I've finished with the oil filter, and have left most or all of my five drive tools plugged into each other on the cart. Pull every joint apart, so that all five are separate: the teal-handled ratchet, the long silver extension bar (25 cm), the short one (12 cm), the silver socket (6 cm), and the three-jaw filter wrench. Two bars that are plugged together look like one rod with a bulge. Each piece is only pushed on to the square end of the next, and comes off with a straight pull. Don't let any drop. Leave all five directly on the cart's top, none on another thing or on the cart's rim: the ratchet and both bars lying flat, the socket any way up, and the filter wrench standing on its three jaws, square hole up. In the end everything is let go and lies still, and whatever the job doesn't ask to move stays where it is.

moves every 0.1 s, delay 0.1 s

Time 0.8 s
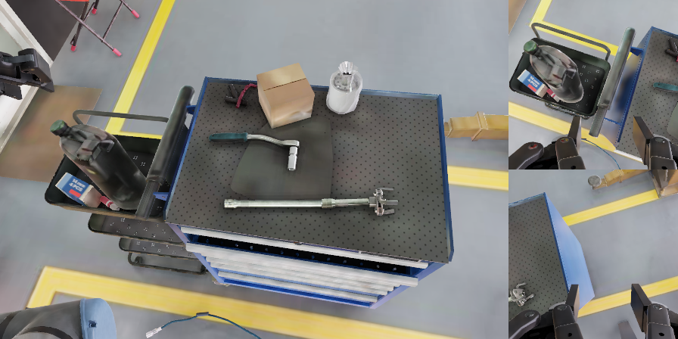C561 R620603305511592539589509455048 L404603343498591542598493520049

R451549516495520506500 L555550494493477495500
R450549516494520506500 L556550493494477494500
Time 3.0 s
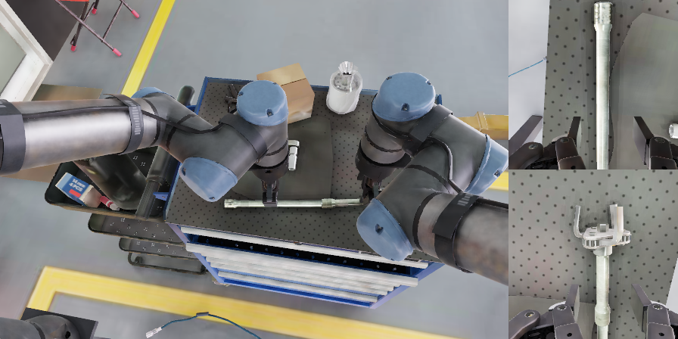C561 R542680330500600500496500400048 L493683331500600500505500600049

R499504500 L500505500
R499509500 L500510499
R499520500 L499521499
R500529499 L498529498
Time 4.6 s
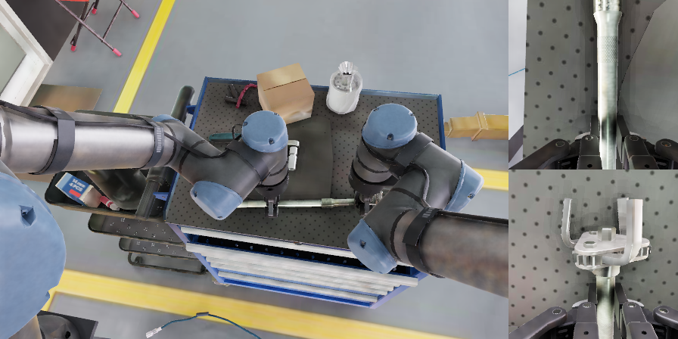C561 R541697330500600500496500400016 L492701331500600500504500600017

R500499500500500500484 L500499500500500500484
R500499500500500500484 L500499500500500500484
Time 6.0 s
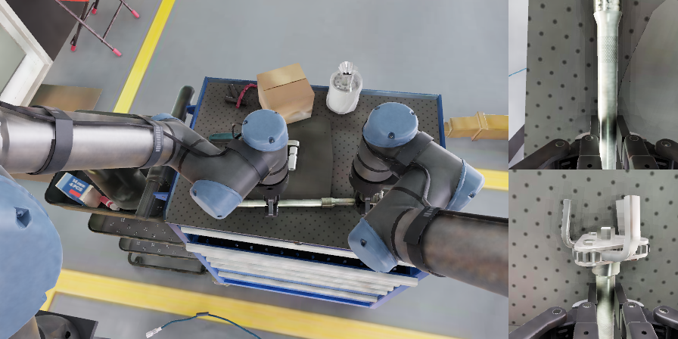C561 R541697330499600500496500400016 L492699331499600500504500600017

R500498500500500504490 L497493500500500503490
L495495500
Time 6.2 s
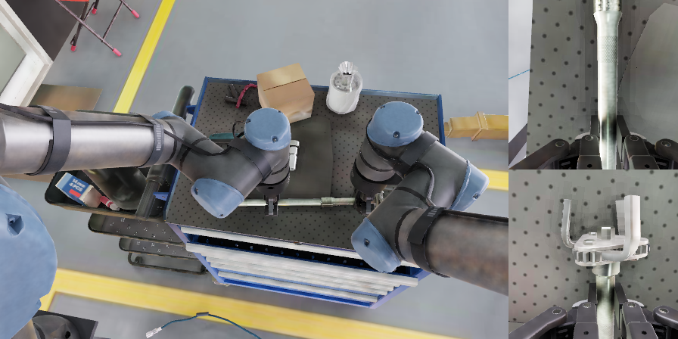C561 R541696330497600500496500400016 L492698331497600500504500600017

L491498500
R502500499 L487500500
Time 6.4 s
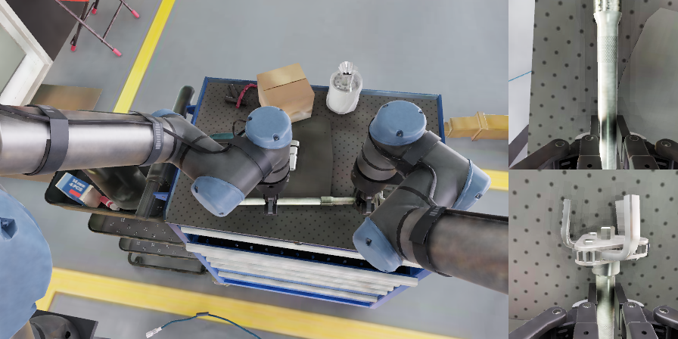C561 R541696330496600500496500400017 L491697331496600500504500600017

R502500499 L480501501
L477500501
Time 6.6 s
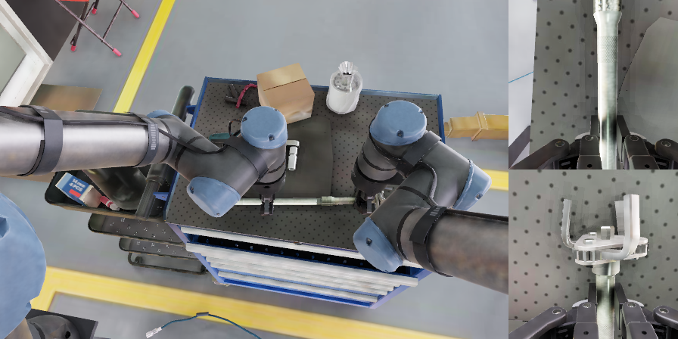C561 R541696330496600500496500400017 L489697331496600500504500600017

R501501500 L475501501
R501502500500500498490 L477503501
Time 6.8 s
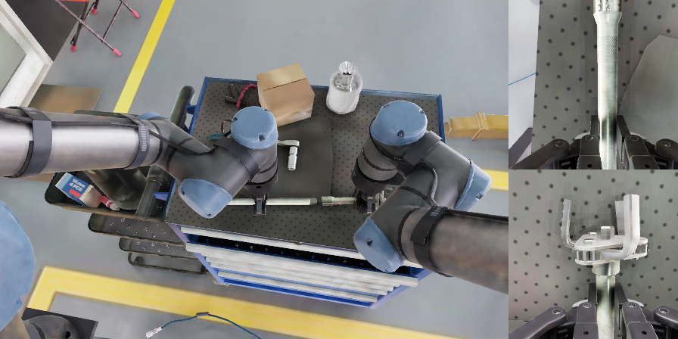C561 R541696330496600500496500400017 L485697331496600500504500600017

R501503500500500495490 L483506501500500501490
R500504499500500492490 L489508501500500502490
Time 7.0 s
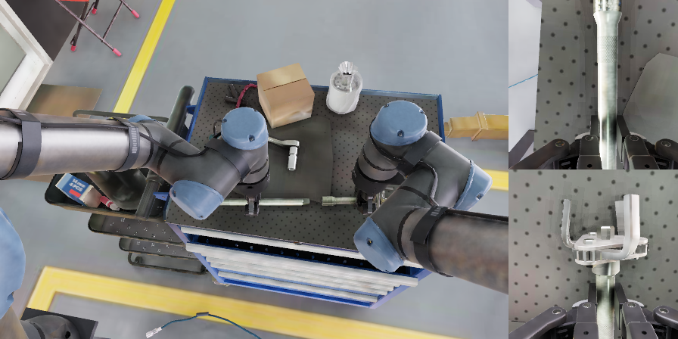C561 R542696330497600500496500400017 L480697331496600500504500600017

R499505499500500491490 L495510501
R499505499499500491490 L497512500500500502490
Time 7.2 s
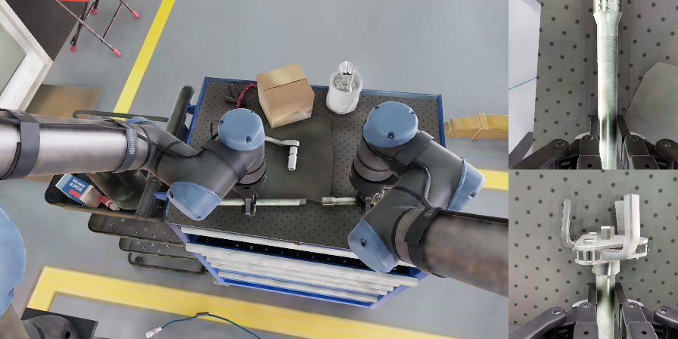C561 R542696330502600500496500400017 L479699332495600500504500600017

R499504500499500494490 L499509500
R499503500499500496490 L499506499
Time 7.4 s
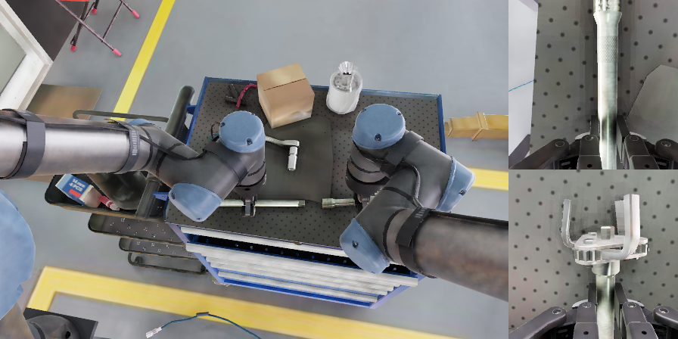C561 R542697330507600500496500400017 L479700332494600500504500600017

R499502500 L500502500
R499502500 L500502500
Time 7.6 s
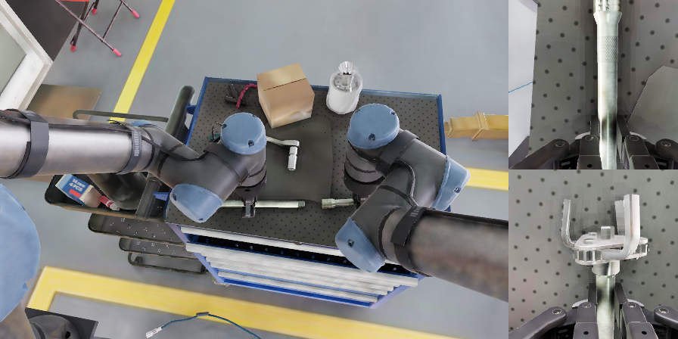C561 R542697330509600499496500400017 L479701332494600501504500600017

L499502499
L499502499
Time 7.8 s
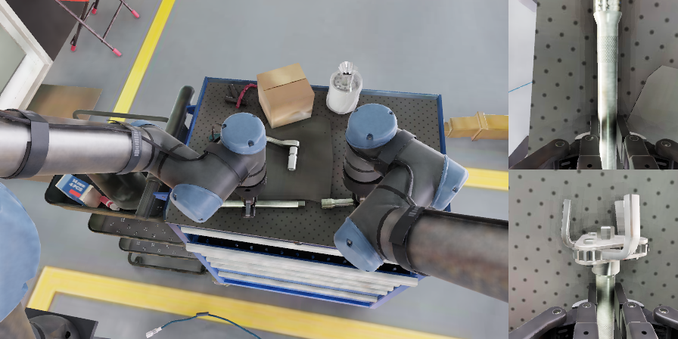C561 R542697330510600499496500400017 L479701332494600501504500600017

hold
hold
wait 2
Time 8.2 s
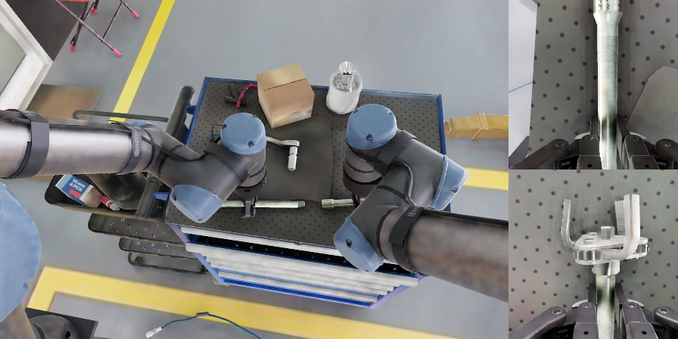C561 R542697330510600499496500400017 L478701332494600501504500600017

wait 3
R500500500500500500532 L500500500499500500532
R500500500500500500532 L500500500500500500532
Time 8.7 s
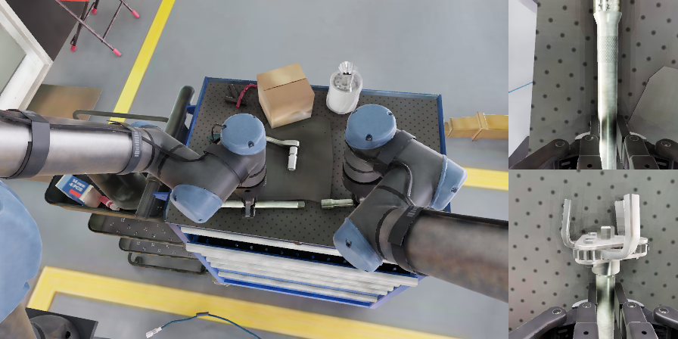C561 R542698330510600499496500400017 L478701332493600501504500600017

R500500500500500500532 L500500500500500500532
R500500500500500500522 L501500501500500500522
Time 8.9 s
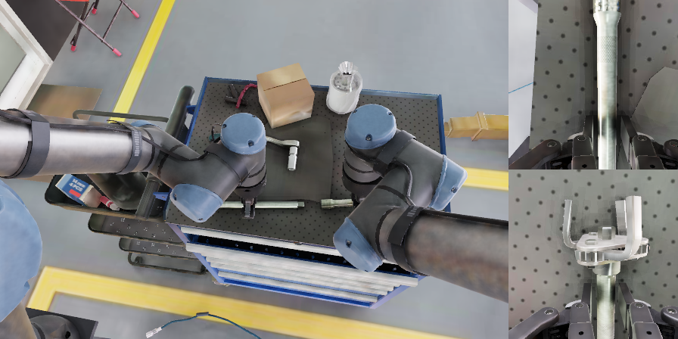C561 R542698330510600499496500400032 L478701332493600500504500600033

R500500500500500500510 L501500500500500500509
hold
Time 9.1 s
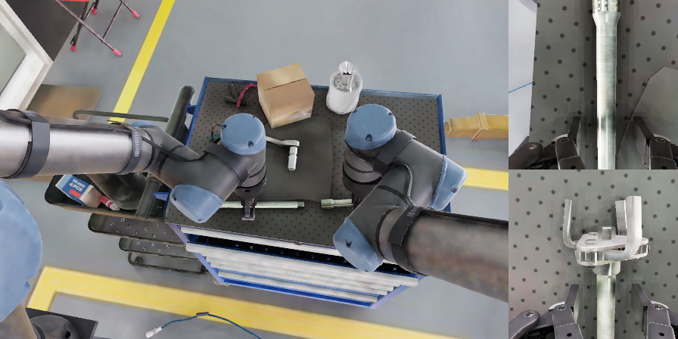C561 R542698330510600499496500400049 L478701332493600500504500600049

hold
hold
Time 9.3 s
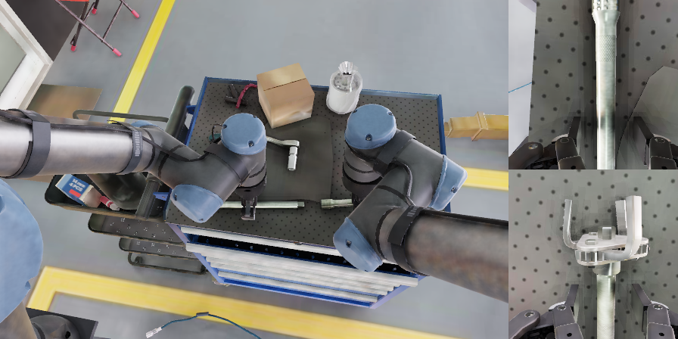C561 R542697330510600499496500400048 L478701332493600500504500600049

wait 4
R500496499 L500494500
R500492499 L500488500
R499483500500500499500 L505477500499500497500
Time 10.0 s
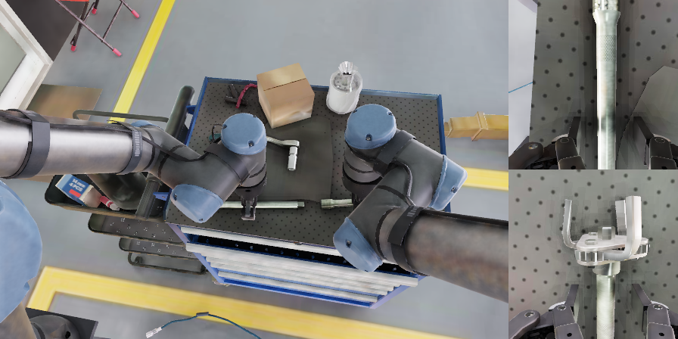C561 R542697330510600499496500400048 L478701331493600500504500600049

R498477501500500498500 L511470501499500493500
R497472501500500492500 L526472500499500480500
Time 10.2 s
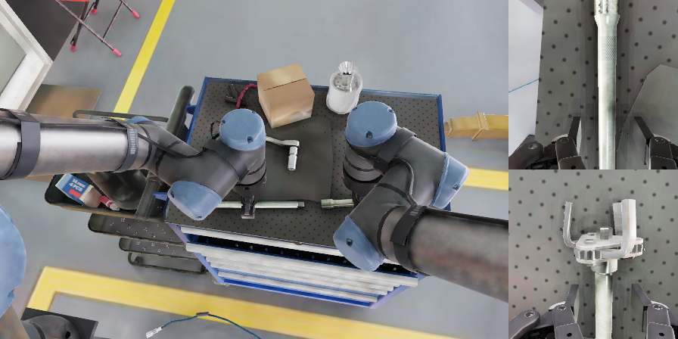C561 R542695329510599499496499400048 L479698331494600500504500600049

R497473500500500486500 L537478500499499470500
R495478501500500477500 L549487498499499459500
